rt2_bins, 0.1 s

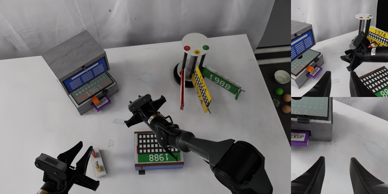R 433 11 116, 80 39 -45, 48 -87 9, 32. L 213 161 301, 82 -48 -29, -51 -86 -3, 24. Camera 3 7 944, 47 -3 -88, -11 -99 -2

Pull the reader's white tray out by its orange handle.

0 131 148 125 132 128 130 172 128 128 128 128 128 128 190
